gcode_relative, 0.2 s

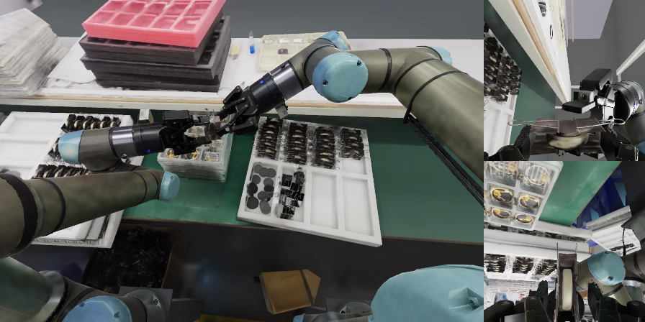R 443 86 331, -27 82 -50, -95 -31 0, 44. L 433 114 321, 30 -95 -10, 3 -10 99, 70. Camera 73 -2 753, 53 5 -85, 5 -100 -3

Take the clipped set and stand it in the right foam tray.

T1 G91 G1 X-0.8 Y3.6 Z-2.8 A0.0 B-0.2 C0.0 S41.9
T2 G91 G1 X0.0 Y0.0 Z0.0 A0.0 B0.0 C0.0 S30.2
